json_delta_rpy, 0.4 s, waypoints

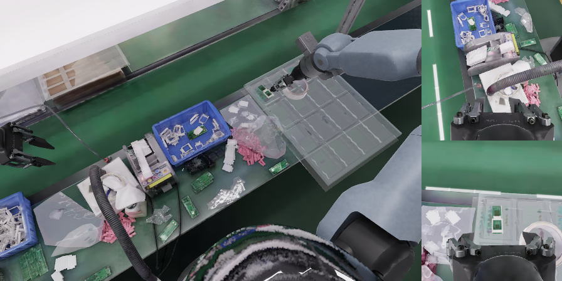R 496 -525 127, 42 4 -91, 9 -100 0, 84. L 514 223 327, -7 -35 -93, -97 23 -2, 42. Camera 98 17 918, 38 -23 -90, -52 -86 0

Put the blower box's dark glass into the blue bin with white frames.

{"right": {"position": {"x": 0.0, "y": -0.1, "z": -0.1}}, "left": {"position": {"x": -13.7, "y": 12.4, "z": -175.9}, "rotation": {"roll": -0.3, "pitch": 1.1, "yaw": -18.5}}}
